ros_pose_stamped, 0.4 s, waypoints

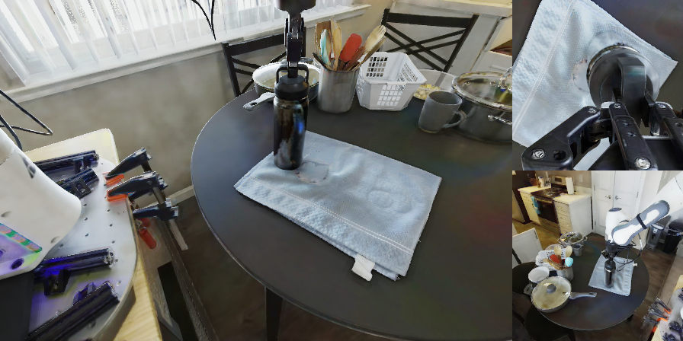R 548 29 267, 0 1 -100, 57 82 0, 20. Camera 226 -408 482, 32 65 -69, 87 -49 -5
pose: {position: {x: 0.5483, y: 0.0295, z: 0.2671}, orientation: {x: -0.301, y: -0.954, z: -0.003, w: 0.001}}
gripper: {position: 0.0204}

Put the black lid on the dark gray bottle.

pose: {position: {x: 0.5419, y: 0.0267, z: 0.2630}, orientation: {x: -0.306, y: -0.952, z: 0.001, w: -0.009}}
gripper: {position: 0.0000}
